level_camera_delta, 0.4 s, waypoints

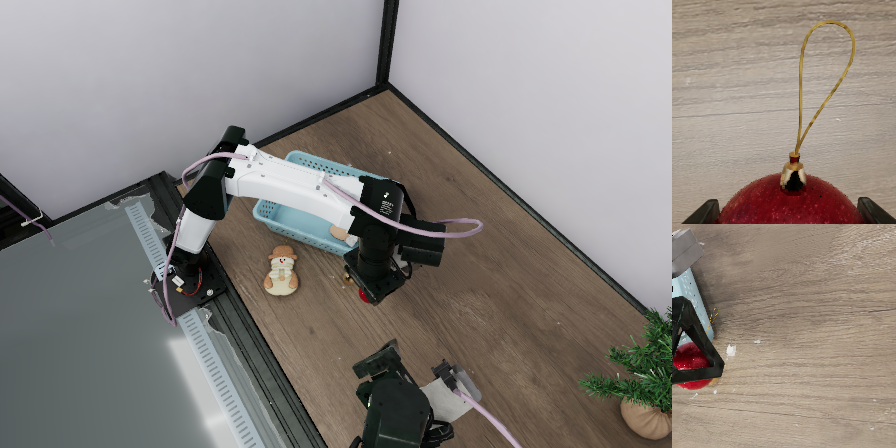R 108 591 125, 34 60 72, 59 46 -67, 94. L 67 709 295, 0 99 -13, 54 -11 -83, 43. Camera 832, 0 84 54, 100 0 0

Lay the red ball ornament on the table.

R500500500500500500500 L528548477503509489494
